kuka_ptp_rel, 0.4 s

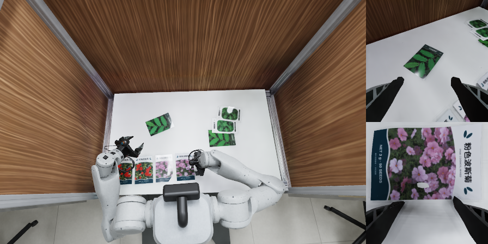R joints -76 -35 36 -126 -15 52 59, 223 -87 13, 0 29 -96, 100 1 0, 82. L joints 110 -64 -119 -133 9 58 -72, 361 239 201, 60 -43 -67, -58 -81 0, 78. Camera 76 -16 1301, 33 -1 -95, -6 -100 -1

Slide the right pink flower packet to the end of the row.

R: PTP_REL {A1 0.68, A2 -1.27, A3 -0.79, A4 0.09, A5 -1.03, A6 1.18, A7 0.59}
R: GRIP(82.2)
L: GRIP(78.3)
